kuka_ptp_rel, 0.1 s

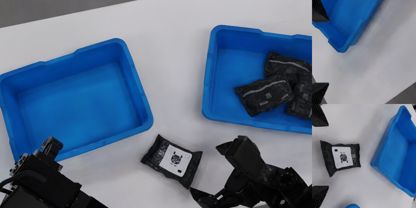R joints 9 -24 17 -123 -3 57 29, 378 -93 82, 44 52 -73, 68 -73 -11, 104. L joints -60 55 -87 -117 -51 24 -87, 436 254 162, 28 31 -91, -72 70 2, 104. Camera 233 41 1067, 30 -7 -95, -22 -97 0

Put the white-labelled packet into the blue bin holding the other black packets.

R: PTP_REL {A1 -2.09, A2 0.16, A3 1.83, A4 1.47, A5 0.70, A6 1.03, A7 -0.02}
R: GRIP(103.4)
L: GRIP(104.2)
